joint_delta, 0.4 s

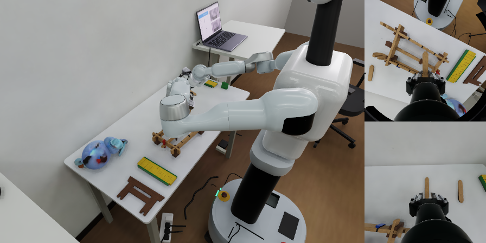R joints -8 59 -37 68 97 -36 43, 695 -205 65, 52 0 -85, -3 -100 -2, 38. L joints -19 -62 73 -85 22 -5 68, 542 104 102, 21 7 -98, -38 93 -2, 23. Camera -2 800 962, 41 -62 -67, -84 -55 0

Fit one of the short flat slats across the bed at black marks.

R537518432454544527496501 L500489524511511508487477
